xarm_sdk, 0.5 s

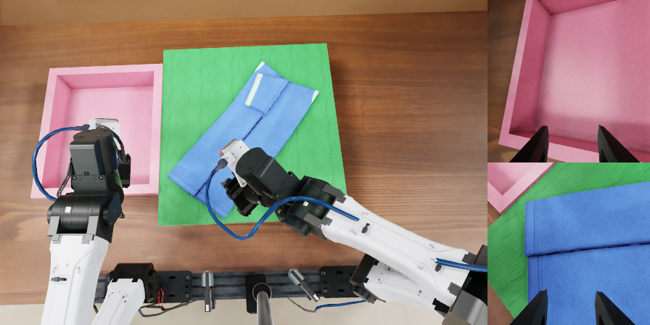R 211 49 164, 37 57 -73, 70 -69 -18, 33. L 260 315 208, 61 39 -69, 12 -91 -41, 32. Camera 18 18 885, 31 0 -95, -3 -100 -1
right.set_servo_cartesian([211.3, 49.0, 164.0, -166.0, -41.0, 36.5])
right.set_gripper_position(303)
left.set_servo_cartesian([259.6, 315.2, 208.1, -149.4, -36.5, -12.1])
left.set_gripper_position(295)

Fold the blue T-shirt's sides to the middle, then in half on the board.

right.set_servo_cartesian([209.2, 106.9, 149.6, -164.4, -41.8, 40.8])
right.set_gripper_position(297)
left.set_servo_cartesian([238.9, 360.2, 204.3, -163.3, -38.9, -4.5])
left.set_gripper_position(298)
